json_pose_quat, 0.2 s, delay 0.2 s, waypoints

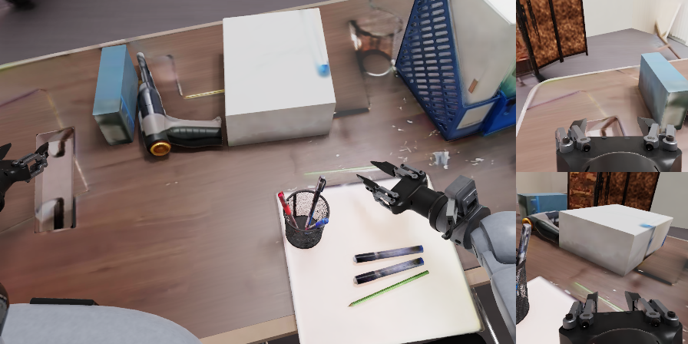R 483 -378 70, 70 58 -41, 68 -72 14, 40. L 502 294 125, 88 4 -47, 5 -100 0, 75. Camera -2 -199 861, 52 4 -85, 3 -100 -3
{"right": {"position": [0.483, -0.378, 0.070], "rotation": [0.145, -0.766, -0.345, -0.524], "gripper": 0.040}, "left": {"position": [0.502, 0.294, 0.125], "rotation": [0.014, -0.856, -0.018, -0.516], "gripper": 0.075}}

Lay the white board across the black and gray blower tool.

{"right": {"position": [0.448, -0.375, 0.081], "rotation": [-0.022, -0.710, -0.378, -0.594], "gripper": 0.035}, "left": {"rotation": [0.013, -0.856, -0.018, -0.516], "gripper": 0.076}}
